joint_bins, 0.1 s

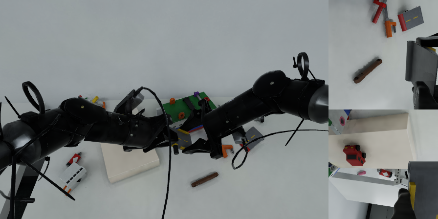R joints 24 104 -72 51 52 75, 324 -10 170, 4 70 -71, -99 -8 -14, 51. L joints -22 91 -58 -62 39 15, 310 32 197, 29 -70 -66, -4 -70 72, 17. Camera 37 36 585, 68 1 -73, -1 -100 -3

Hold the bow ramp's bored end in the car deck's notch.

128 128 128 128 128 128 26 127 130 127 127 127 129 42
